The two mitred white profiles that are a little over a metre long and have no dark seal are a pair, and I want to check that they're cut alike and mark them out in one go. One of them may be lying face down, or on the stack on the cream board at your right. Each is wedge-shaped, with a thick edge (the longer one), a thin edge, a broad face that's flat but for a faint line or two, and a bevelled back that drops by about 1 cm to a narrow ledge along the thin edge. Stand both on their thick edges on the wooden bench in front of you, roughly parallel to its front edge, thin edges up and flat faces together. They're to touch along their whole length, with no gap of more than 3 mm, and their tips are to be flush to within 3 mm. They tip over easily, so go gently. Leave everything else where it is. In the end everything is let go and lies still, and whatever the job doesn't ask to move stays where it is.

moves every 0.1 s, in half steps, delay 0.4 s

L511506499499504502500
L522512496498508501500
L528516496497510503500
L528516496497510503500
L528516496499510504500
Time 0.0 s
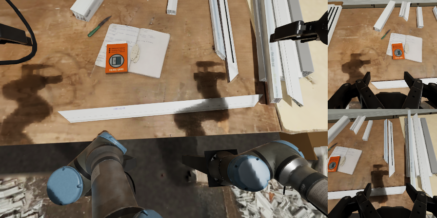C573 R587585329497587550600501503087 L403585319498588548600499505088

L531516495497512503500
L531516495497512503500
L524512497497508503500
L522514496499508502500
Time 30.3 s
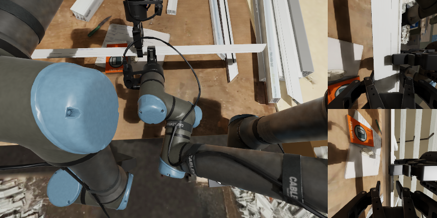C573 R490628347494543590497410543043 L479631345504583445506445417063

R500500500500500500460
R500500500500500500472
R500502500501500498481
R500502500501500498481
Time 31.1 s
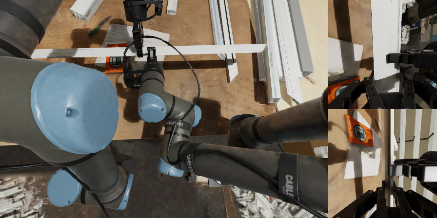C573 R490628348494543590497410543019 L479631345504583445506445417063

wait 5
L500500500500500500524
L500500500500500500524
L500500500500500500524
L500500500500500500520
L500500500500500500508
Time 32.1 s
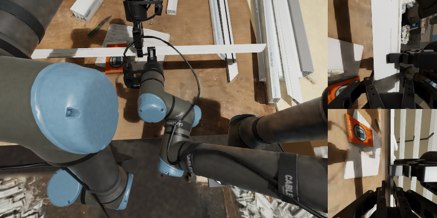C573 R490628348494543590497410543019 L479631345504584445506445417063

hold
hold
hold
hold
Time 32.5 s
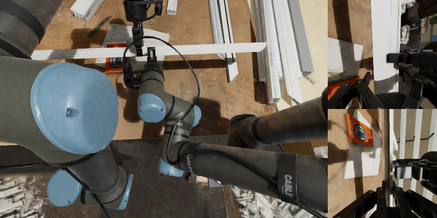C573 R490629348494543590496410543018 L479631345504584445506445417087

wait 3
L499476516
L498450533
L486418552
L475406555
L446410532510500501500
L428424503520500502500
L412434479527500502500
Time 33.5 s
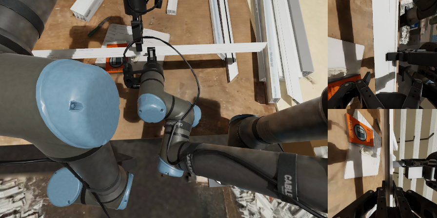C573 R490629348494543590496410543018 L479625349504584445506445417087

L414430482529500502500
L412432481527500502500
L412432481529500502500
L412432481527500500500
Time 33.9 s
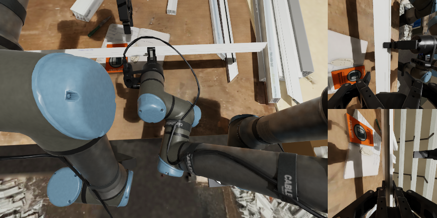C573 R490629348494543590496410543018 L467608353503589454506454412087

L414432482529500501500
L414432482527500502500
L412432481529500502500
L443458489518500501500
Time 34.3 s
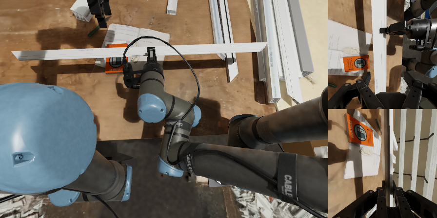C573 R490629348494543590496410543018 L451596349502595470507470405087

L475482494508500500500
hold
hold
hold
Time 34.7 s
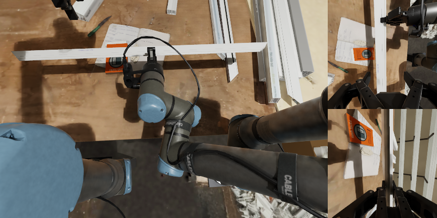C573 R490629348494543590496410543018 L438585346502599484507484401087

hold
hold
R498506499496500501490
R493524496490498499490
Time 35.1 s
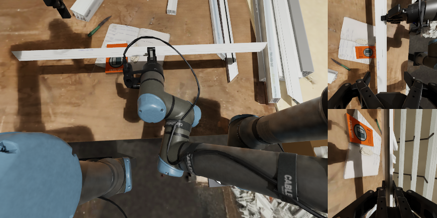C573 R490629348494543590496410543018 L436584346502599486507486401087

R486550490478496495490
R482574482466494494490
R484594472456494493490
R485608460448494492490
R490614445442496491490
R494612431435498493490
R502602417433502494490
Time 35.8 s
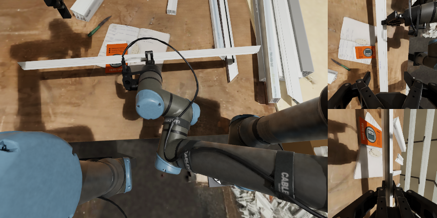C573 R488638345493556583493417555018 L437584346502599486507486401087

R505590409433504494490
R508574404437506495490
R508556406440508496490
R508538413446510498490
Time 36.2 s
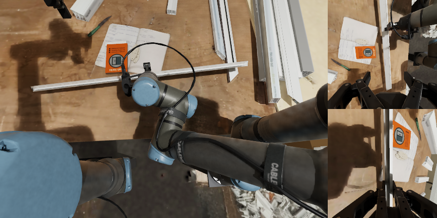C573 R486658335495582557487443581018 L436584346502599486507486401087

R504522426454510499490
R503514442465508500490
R500506465477506499490
R501502484490502499490
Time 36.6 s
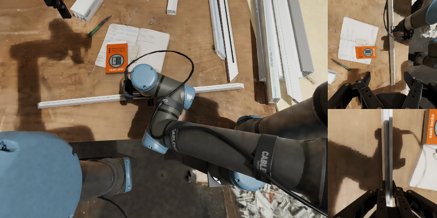C573 R488671318499598521489479597018 L436584346502599486507486401087

hold
hold
hold
hold
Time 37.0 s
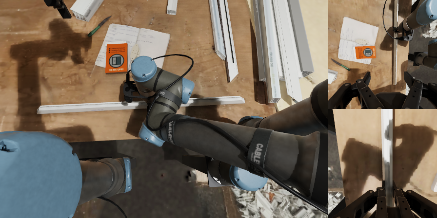C573 R488674308500600501494499600018 L436584346502599486507486401087

R500500500
R500504500
R500506500
R500508500
R500506500
R500506500
R500506500
R500508500
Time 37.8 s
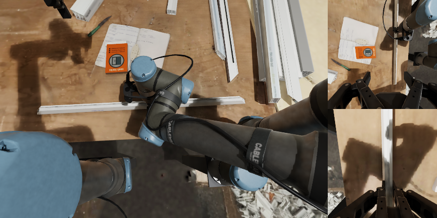C573 R488674308500600500493500600018 L436584346502599486507486401087

R500508500
R500506500
R500504500
hold
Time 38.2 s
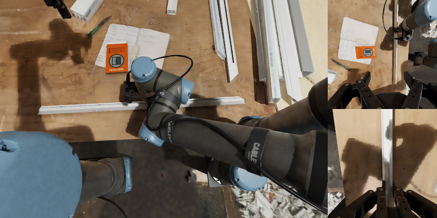C573 R488675308500600500493500600018 L436584346502599486507486401087

R500504500
hold
hold
R500502500
hold
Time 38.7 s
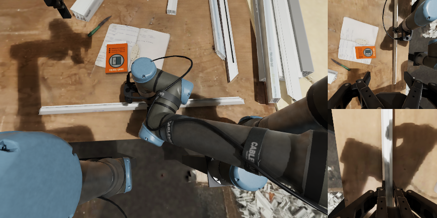C573 R488676308500600500493500600018 L436584346502599486507486401087

R500502500
R500502500
hold
R500502500
hold
R500502500
hold
R500502500
hold
R500502500
hold
R500502500
hold
R500502500
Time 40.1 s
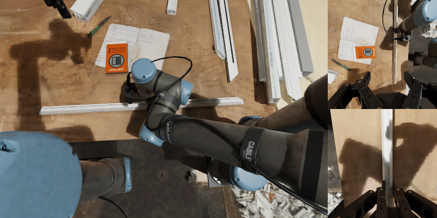C573 R488678308500600500494500600018 L436584346502599486507486401087

hold
R500502500
R500502500
R500504500
hold
hold
R500500500
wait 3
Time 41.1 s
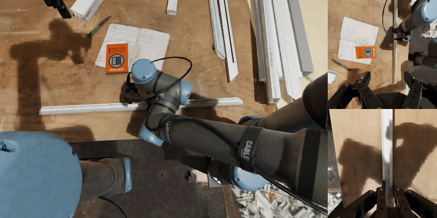C573 R488678308500600500494500600018 L436584346502599486507486401087

R500500500500500500517
R500500500500500500517
R500500500500500500517
R500500500500500500512
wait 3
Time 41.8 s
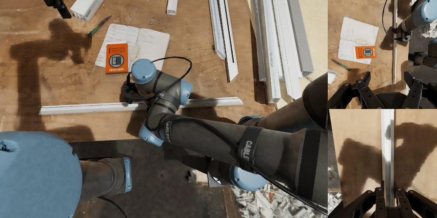C573 R488678308500600500494500600035 L436584346502599486507486401087

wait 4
R500486500500500500524
R500470500500500500524
R500426500500500500540
R500396500500500500539
R510376507500500500527
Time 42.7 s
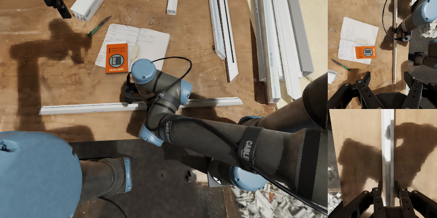C573 R488678308500600500494500600036 L436584346502599486507486401087

R523382513500500500515
R544390526
R556398534
R569408542
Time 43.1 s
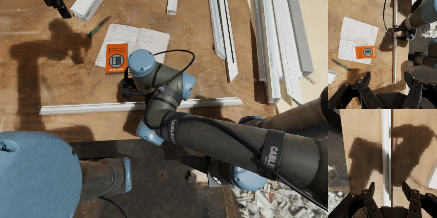C573 R488665308500600500494500600078 L436584346502599486507486401087

R573412543
R580418547
R582422548
R585426549
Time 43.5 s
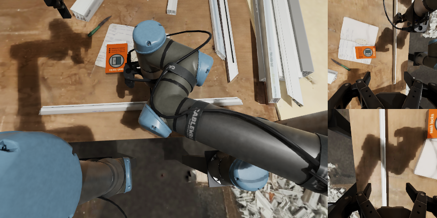C573 R497644313501600500494500600087 L436584346502599486507486401087

R585428549
R589430552
R589432552
R559456533
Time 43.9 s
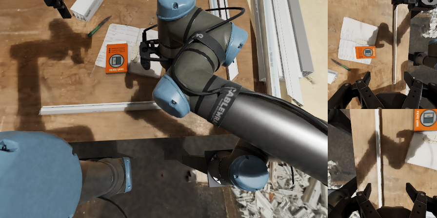C573 R511630322500600500494500600087 L436584346502599486507486401087

R527480515
hold
hold
hold
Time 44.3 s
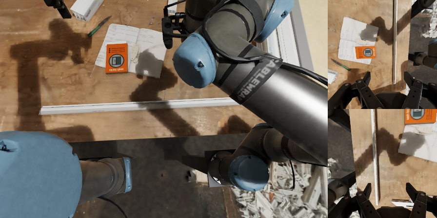C573 R524619330500600500494500600087 L436584346502599486507486401087

R500498506502502501500
R502492528502510501500
R506484562501520502500
R513476602501530502500
R523474635503540503500
R539476665504550501500
R563482691504556501500
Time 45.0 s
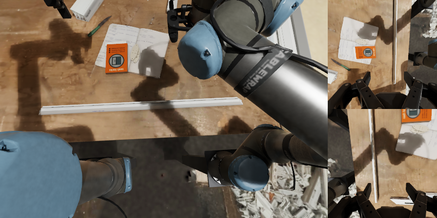C573 R526617333500600501497499600087 L436584346502599486507486401087

R592490710504562501500
R626502723506566502500
R662518728506572502500
R697534724506574502500
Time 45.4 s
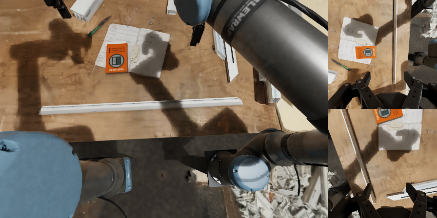C573 R531613358499600503523497597087 L436584346502599486507486401087

R731550709506574502500
R660538626504546501500
R678548609504546501500
R709558602504552501500
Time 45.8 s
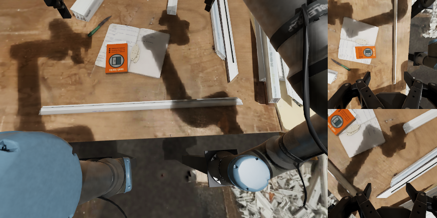C573 R559614403500600507565494576087 L436584346502599486507486401087

R689552592504548501500
R691560567504544501500
R710568552504546501500
R693560547504542501500
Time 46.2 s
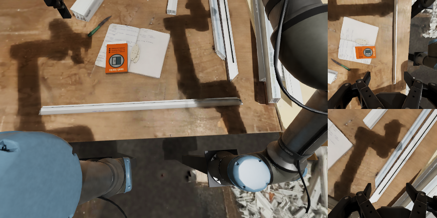C573 R595622428502599511587493549087 L436584346502599486507486401087

R681562524502538501500
R683566510504538501500
R735584505504548501500
R691574490504538501500
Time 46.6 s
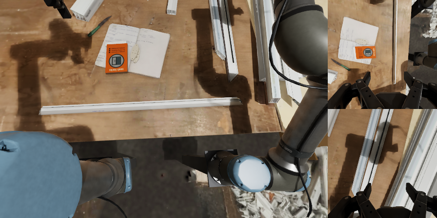C573 R632634439505599512597493522087 L436584346502599486507486401087

R640554487502528501500
R588536487502518501500
R540516493500508500500
R509508497
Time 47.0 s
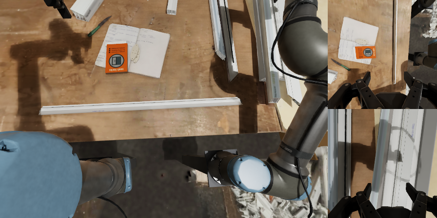C573 R661644440507599513600493501087 L436584346502599486507486401087

hold
hold
hold
R500504500500500500493
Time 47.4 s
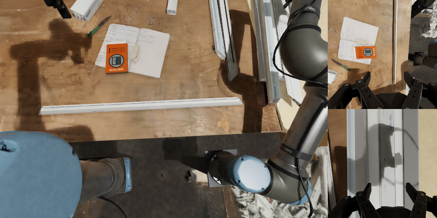C573 R676649438508599513599493491087 L436584346502599486507486401087

R500506500500500500493
R502506501500500500493
R502502501
R501502502
R500508500
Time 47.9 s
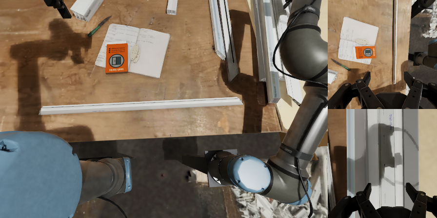C573 R676650438508599513599493491084 L436584346502599486507486401087

R502506501
R502506501
R501500502
hold
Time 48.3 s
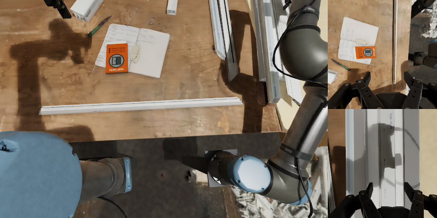C573 R676651439508599513599493491080 L436584346502599486507486401087

R500508500
R502506501
R502508501
R502504501
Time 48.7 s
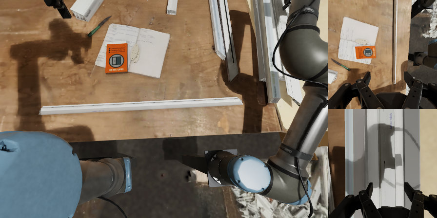C573 R676652439508599513599493491080 L436584346502599486507486401087

R502506501
R502506501
R502508501
R502508501
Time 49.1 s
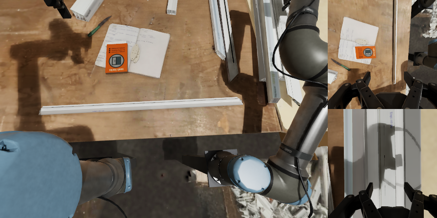C573 R676653439508599513599493491080 L436584346502599486507486401087

R502506501
R502504501
R502506501
R502508499
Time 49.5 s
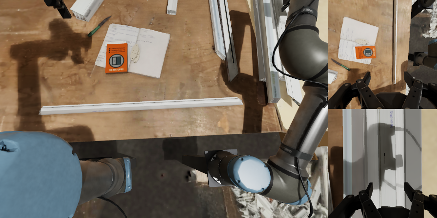C573 R676654439508599513599493491080 L436584346502599486507486401087

R502508499
R502508499
R502504501
R502506501
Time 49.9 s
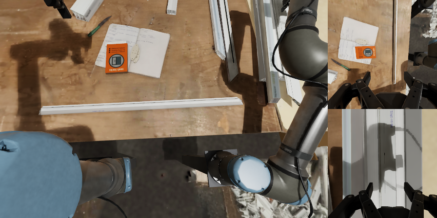C573 R676654439508599513599493491080 L436584346502599486507486401087

R502502501
R504504501
R502506501
R502508501
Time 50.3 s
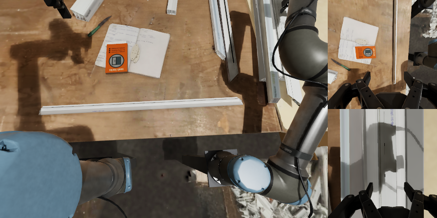C573 R676656439508599513599493491080 L436584346502599486507486401087

R502506501
R502504501
R502504501
R502508499
R504502501
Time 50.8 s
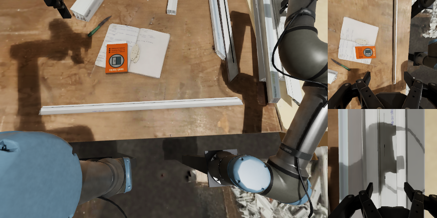C573 R676657439508599513599493491080 L436584346502599486507486401087

R504504501
R502506501
R502508499
R502508499
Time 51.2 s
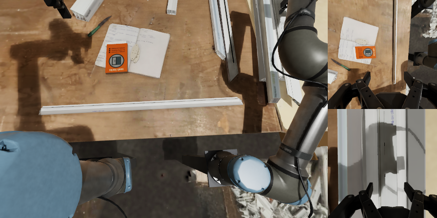C573 R676658440508599513599493491080 L436584346502599486507486401087

R502502501
hold
R502502501
R502504501
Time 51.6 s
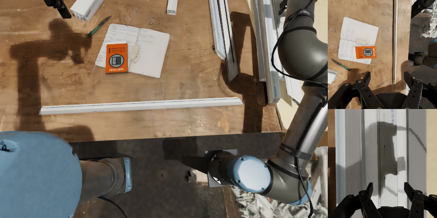C573 R677659440508599513599493491080 L436584346502599486507486401087

R502506501
R502506501
R502508501
R502508501
R502508501
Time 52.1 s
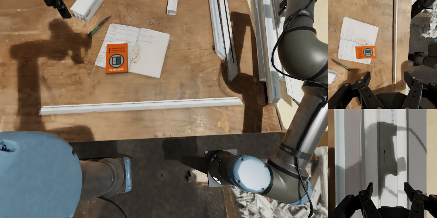C573 R677660440508599513599493491080 L436584346502599486507486401087

R502506499
R502508499
R502508499
R504506501
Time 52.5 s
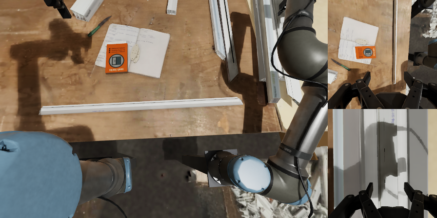C573 R677661440508599513599493491080 L436584346502599486507486401087

R502506501
R504506501
R502506501
R502506501
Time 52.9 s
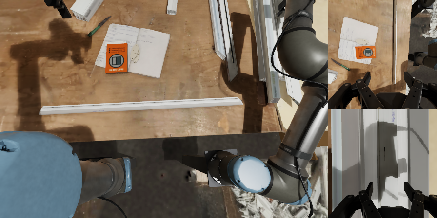C573 R677662440508599513599493491080 L436584346502599486507486401087

R502506499
R502508499
R502504501
R502506501
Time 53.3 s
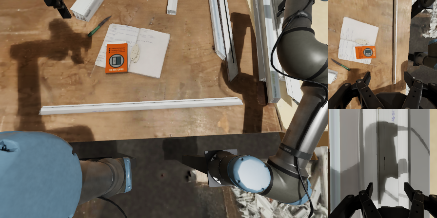C573 R677663440508599513599493491080 L436584346502599486507486401087

R502506501
R502508501
R502508501
R502506501
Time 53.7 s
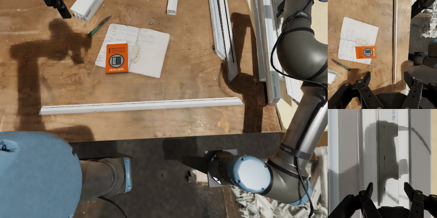C573 R677664440508599513599493491080 L436584346502599486507486401087

R502508499
R502508499
R502508501
R502506501
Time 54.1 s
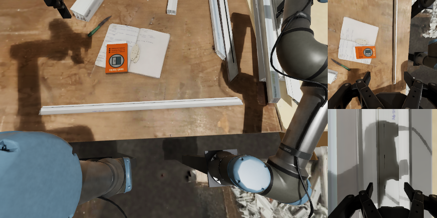C573 R677665441508599513599493491080 L436584346502599486507486401087

R502508501
R502506501
R502506501
R502508501
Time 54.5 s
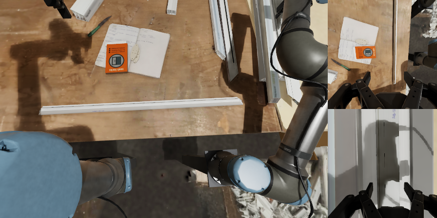C573 R677666441508599513599493491080 L436584346502599486507486401087

R502506501
R502508499
R502508499
R502508499
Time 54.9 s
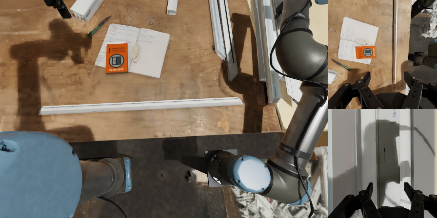C573 R677667441508599513599493491080 L436584346502599486507486401087

R504504501
R504506501
R504508501
R502508499
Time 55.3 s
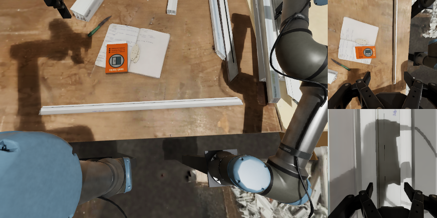C573 R677668441508599513599493491080 L436584346502599486507486401087

R502506499
R502506499
hold
hold
